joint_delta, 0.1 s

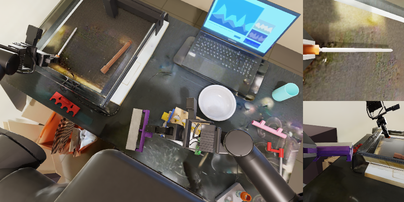R joints -41 -40 74 -101 -123 48 -6, 244 66 194, -28 86 -43, 20 -39 -90, 8. L joints 24 60 15 -77 49 41 -17, 326 652 80, 48 5 -88, 10 -99 -1, 17. Camera 166 16 899, 24 13 -96, 49 -87 0

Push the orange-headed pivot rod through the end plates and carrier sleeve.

R500500500500500500500492 L491513474486472479500483
